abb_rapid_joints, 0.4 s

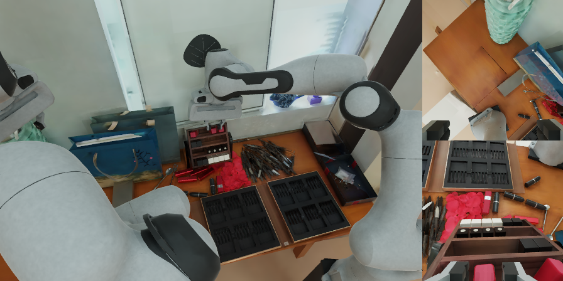R joints 4 50 53 -84 -23 104 -95, 459 163 197, -35 2 -94, -28 95 12, 28. L joints 35 -55 18 -136 15 82 26, 102 562 507, 0 0 -100, 91 -41 0, 78. Camera -259 118 965, 65 5 -76, 8 -100 0
T_ROB_R: MoveAbsJ [3.6,50.4,53.3,-84.0,-22.9,103.5,-95.1], vmax, fine, tool0;
T_ROB_R: g_MoveTo 27.7;
T_ROB_L: MoveAbsJ [34.6,-55.2,18.4,-136.1,15.3,82.4,26.5], vmax, fine, tool0;
T_ROB_L: g_MoveTo 78.0;

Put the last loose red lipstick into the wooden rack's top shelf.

T_ROB_R: MoveAbsJ [-8.6,37.8,61.9,-108.0,-22.5,119.0,-89.0], vmax, fine, tool0;
T_ROB_R: g_MoveTo 34.8;
